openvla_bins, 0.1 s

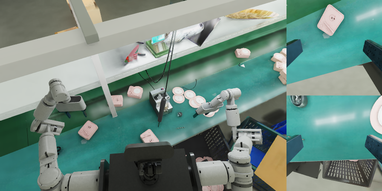R 434 148 1273, -17 47 86, 95 -16 27, 94. L -416 127 1060, 1 58 81, 100 -6 2, 94. Camera 1254, -1 -56 -83

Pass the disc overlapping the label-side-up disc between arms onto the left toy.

135 122 137 138 119 125 255 128 128 128 128 128 128 255
